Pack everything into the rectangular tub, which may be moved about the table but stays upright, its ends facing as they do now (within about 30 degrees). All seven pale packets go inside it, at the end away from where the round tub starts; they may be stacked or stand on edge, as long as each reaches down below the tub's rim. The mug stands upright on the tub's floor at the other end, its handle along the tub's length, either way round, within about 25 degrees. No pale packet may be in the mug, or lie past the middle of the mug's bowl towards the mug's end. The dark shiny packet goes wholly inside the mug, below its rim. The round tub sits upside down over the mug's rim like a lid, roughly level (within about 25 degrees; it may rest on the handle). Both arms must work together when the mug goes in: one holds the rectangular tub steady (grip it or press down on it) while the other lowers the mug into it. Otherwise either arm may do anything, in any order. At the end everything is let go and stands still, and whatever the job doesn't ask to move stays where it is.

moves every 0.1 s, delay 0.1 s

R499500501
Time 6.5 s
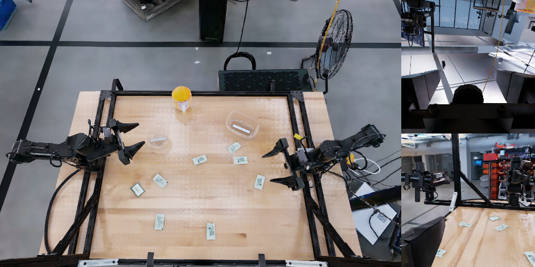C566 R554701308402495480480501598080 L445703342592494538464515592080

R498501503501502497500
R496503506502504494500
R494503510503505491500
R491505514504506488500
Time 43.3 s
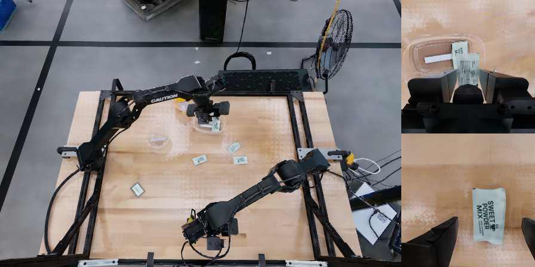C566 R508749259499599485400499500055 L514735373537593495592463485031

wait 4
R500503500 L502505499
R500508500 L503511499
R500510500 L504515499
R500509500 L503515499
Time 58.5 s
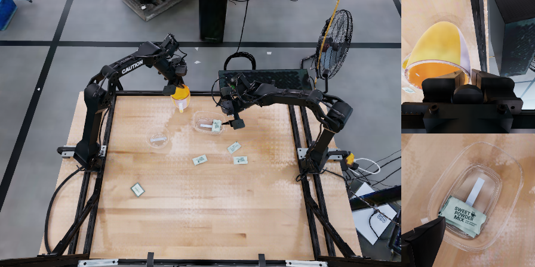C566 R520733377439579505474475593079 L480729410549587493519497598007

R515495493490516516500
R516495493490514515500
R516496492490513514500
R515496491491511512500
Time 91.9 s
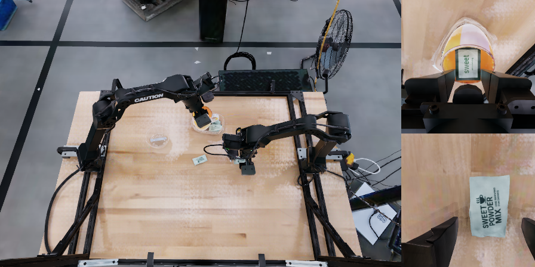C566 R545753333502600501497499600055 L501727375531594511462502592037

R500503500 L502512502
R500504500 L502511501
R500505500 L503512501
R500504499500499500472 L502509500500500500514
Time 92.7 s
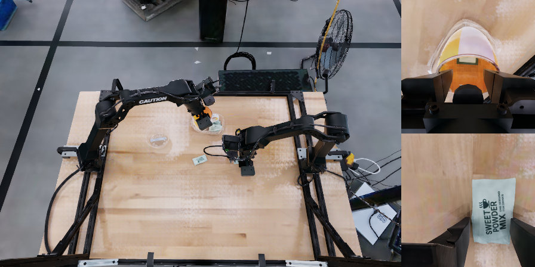C566 R545755332501600500497500600034 L503734375532594511462502592044

R501501500500500500495
R501500500500500500505
L498495500
L497490499
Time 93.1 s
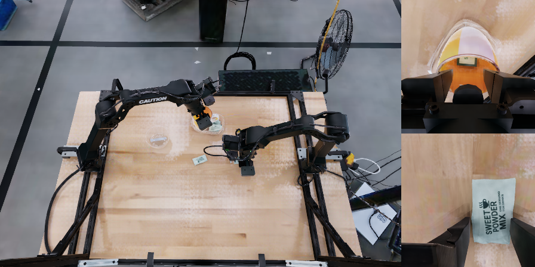C566 R545755332501600500497500600034 L503734375531594511462502592044

L497487498
L498490499
L498492499
L498491499
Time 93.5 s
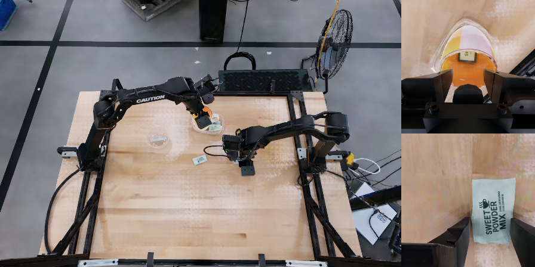C566 R545755333501600500497500600034 L502730375531594511462502592044

L499490499
L499491499
L498492499
L499494499
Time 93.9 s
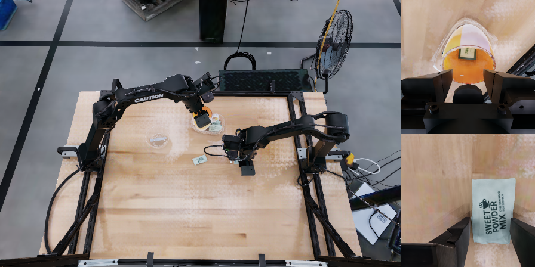C566 R545755333501600500497500600033 L501727375531594511462502592044

R500494500 L499493499500500500535
R499488500 L498490499500500500535
R499484500 L497489499500500500524
R498485500 L497489499500500500506
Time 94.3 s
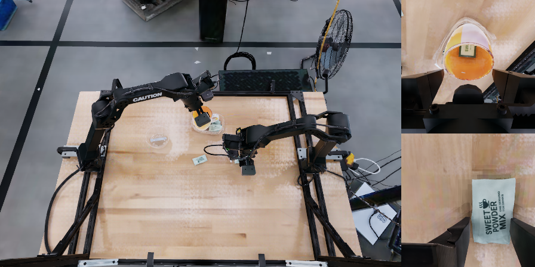C566 R545752333502600500497500600033 L500723374531594511462502592075

R498491500 L499493499
R499496500 L500497500
hold
hold
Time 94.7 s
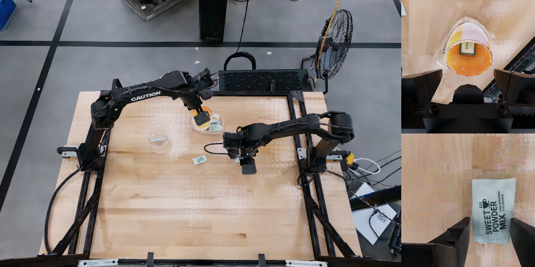C566 R545749333502600500497500600033 L500721374531594511462502592078

R498499500
R498499500
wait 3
L499501500
L495503502499502501500
L489507505498504502500
L484509507497506501500
L479512507496508501500
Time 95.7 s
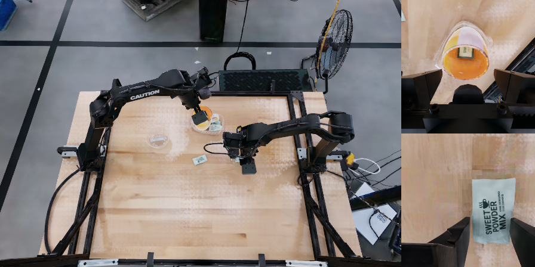C566 R545749333502600500497500600033 L497723375530595508465503594078

L475513507494510501500
L471514508493511501500
L467515506493512499500
L464516504493513497500
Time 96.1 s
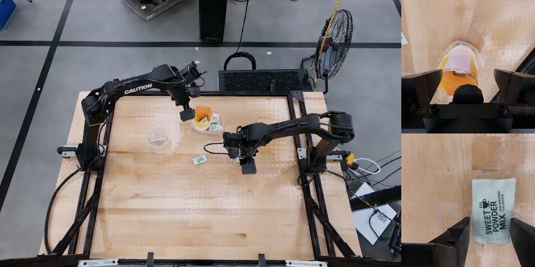C566 R545749333502600500497500600033 L486727378530595495477512597078

L462516501492514495500
L460515499492514493500
L459514496492513491500
L460512493492512488500
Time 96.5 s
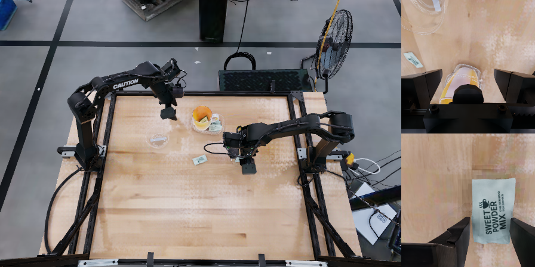C566 R545749333502600500497500600033 L471733378536591478497525597078

L462509490494511486500
L463508487495510484500
L465506485497509482500
L468505484498507481500
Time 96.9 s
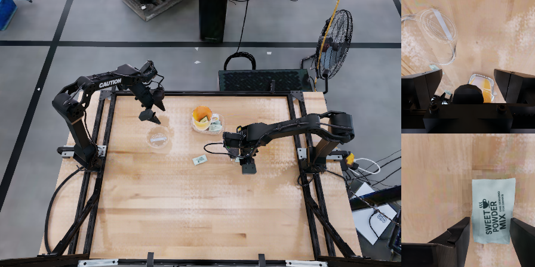C566 R545749333502600500497500600033 L455736374550579464516532593078

L471502483500505480500
L475500482502503479500
L478499483503501479500
L481499484504500481500
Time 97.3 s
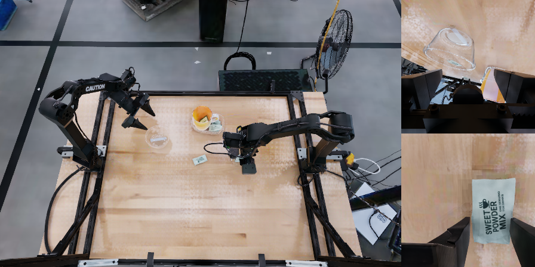C566 R545749333502600500497500600033 L444736368569561461529525592078

L483497485505499482500
L486496486506498484500
L489497487506497486500
L491497490506496488500
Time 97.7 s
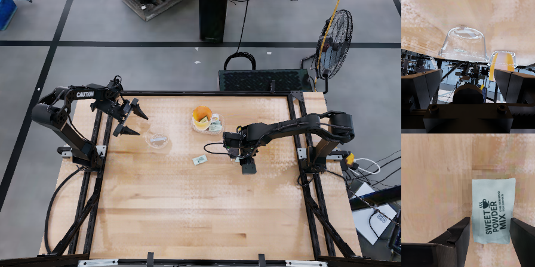C566 R545749333502600500497500600033 L438734362583545467531511594078

L493497492505497490500
L495498495504498493500
L498499497503499496500
L499499498
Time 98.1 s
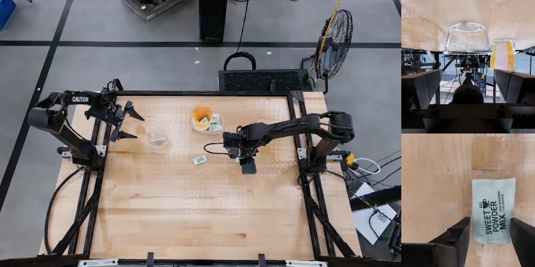C566 R545749333502600500497500600033 L436733359589536473528501596078

hold
hold
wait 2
R498499502
R491495507500502500500
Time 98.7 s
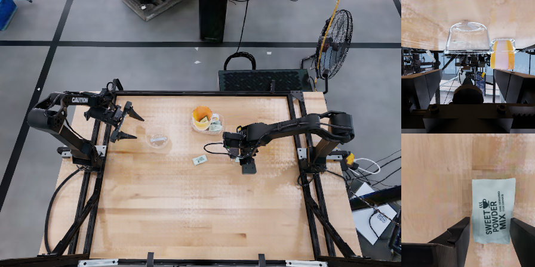C566 R545749333501600500497500600033 L436733359590535474528501596078

R482490516500504500500
R475486525500505500500
R472484532500506500500
R471483537500507500500
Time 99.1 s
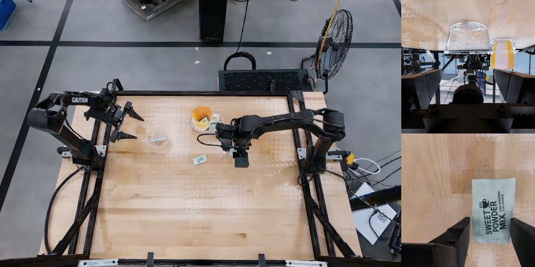C566 R537745340501600500502500600033 L436733359590535474528501596078

R473483541500508500500
R477484542500507499500
R482486540500506499500
R487489535500505500500
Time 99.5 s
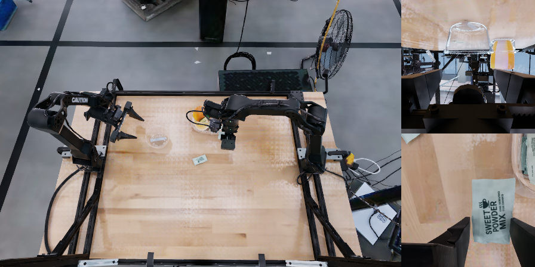C566 R527739356502600500513500599033 L436733359590535474528501596078

R491492527500504500500
R495496517
R498499506
hold
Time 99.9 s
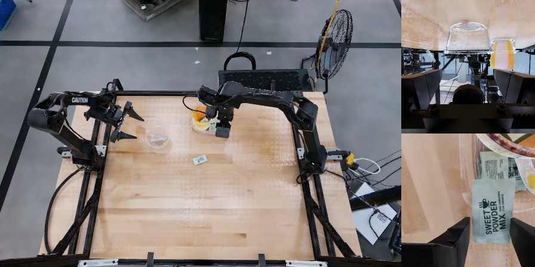C566 R524736366502600500517500599033 L436733359590535474528501596078

hold
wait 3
R497503502
R494506503
R494507503
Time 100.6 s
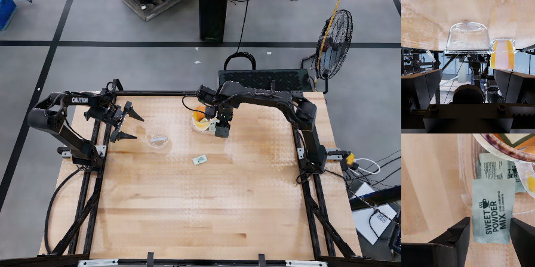C566 R523737366502600500517500599033 L436733359590535474528501596078

R496504502
R497504502
R496505503
R497504502
